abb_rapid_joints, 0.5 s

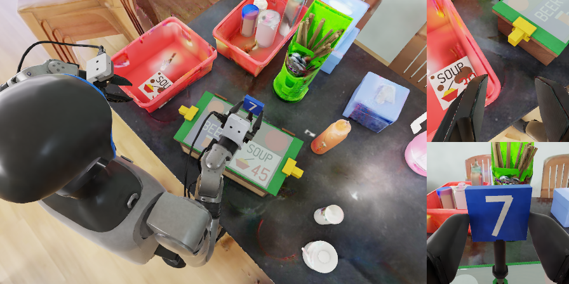R joints -2 -8 12 -31 7 17 -23, 319 -148 196, 99 -11 3, -11 -99 -5, 50. L joints 9 74 22 -35 -55 42 -39, 228 155 200, 44 -65 -62, -82 -57 2, 40. Camera -4 -202 809, 31 15 -94, 43 -90 -1
T_ROB_R: MoveAbsJ [-1.6,-8.3,11.9,-31.0,7.0,17.0,-22.8], vmax, fine, tool0;
T_ROB_R: g_MoveTo 50.0;
T_ROB_L: MoveAbsJ [9.0,73.7,22.1,-34.7,-54.9,42.0,-38.5], vmax, fine, tool0;
T_ROB_L: g_MoveTo 39.7;

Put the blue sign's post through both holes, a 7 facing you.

T_ROB_R: MoveAbsJ [-1.5,-8.2,12.7,-31.1,7.0,16.3,-22.7], vmax, fine, tool0;
T_ROB_R: g_MoveTo 38.4;
